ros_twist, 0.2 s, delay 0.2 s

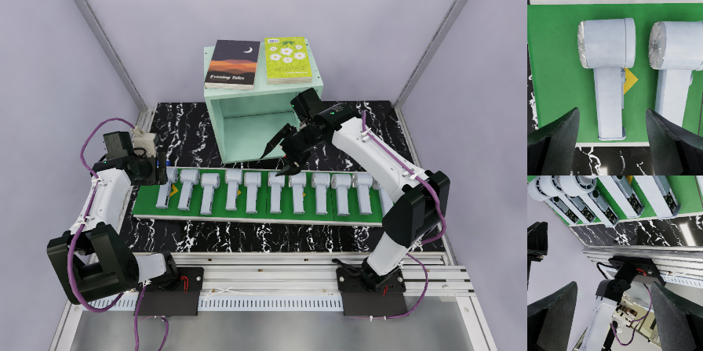R 286 -6 237, 12 55 -82, -53 -66 -52, 64. L 295 373 130, 57 -3 -82, -5 -100 1, 58. Camera -117 8 853, 51 1 -86, 1 -100 -1

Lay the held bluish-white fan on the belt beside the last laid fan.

right_twist: {linear: {x: 0.000, y: 0.000, z: 0.000}, angular: {x: 0.00, y: 0.00, z: 0.00}}
right_gripper: {position: 0.064}
left_twist: {linear: {x: -0.001, y: -0.002, z: 0.000}, angular: {x: 0.00, y: 0.00, z: 0.00}}
left_gripper: {position: 0.058}
